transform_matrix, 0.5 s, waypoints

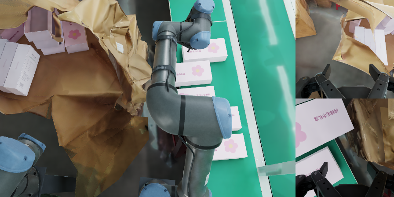R 704 -361 104, -6 26 -96, 28 93 23, 88. L 372 540 426, 48 3 -87, 3 -100 -2, 87. Camera 55 -333 1228, 31 9 -95, 10 -99 -6
right matrix: -0.959 0.278 -0.058 0.704 0.254 0.932 0.258 -0.361 0.126 0.233 -0.964 0.104; gripper: 0.088
left matrix: 0.874 0.025 0.484 0.372 0.011 -0.999 0.032 0.540 0.485 -0.022 -0.874 0.426; gripper: 0.087

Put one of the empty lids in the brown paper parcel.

right matrix: -0.644 0.671 -0.368 0.680 0.626 0.739 0.250 -0.345 0.439 -0.070 -0.896 0.080
left matrix: 0.874 0.025 0.484 0.372 0.011 -0.999 0.032 0.540 0.485 -0.023 -0.874 0.426
